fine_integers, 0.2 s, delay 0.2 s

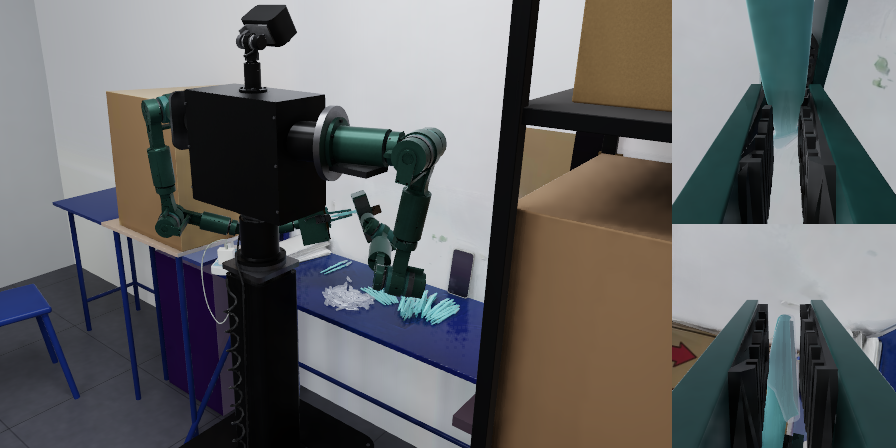R 462 59 283, 72 67 -16, 10 -34 -94, 12. L 421 88 276, 69 -70 20, -8 -34 -94, 10. Camera -1037 -1085 920, 72 60 -34, 64 -77 0
46186,5901,28292,-17516,4503,-8315,1166,42137,8761,27631,-9138,15400,-21204,959

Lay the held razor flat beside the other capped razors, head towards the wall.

46042,5929,28357,-17555,4421,-8245,948,42157,8834,27782,-9169,15295,-21193,0
